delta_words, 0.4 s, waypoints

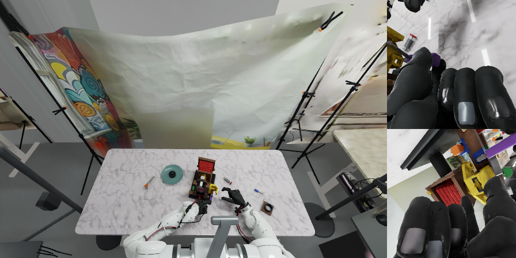R 213 1187 500, -100 -2 6, -6 27 -96, 32, tips 15 -131 210, 29 -160 196, 12 -122 113, 25 -126 115, 25 -115 98. L 119 1221 459, 85 1 53, -3 100 2, 13, tips -8 155 186, 2 163 189, -9 130 109, -4 127 98, 8 126 85. Camera 1320, 0 73 69, 100 -1 0

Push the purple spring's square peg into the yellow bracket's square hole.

R left 1 near 1 tipaway 0 close 1t500500500i500500500r500500500l500500500 L left 1 up 2 away 5 tipaway 0 close 13t500500500i500500500
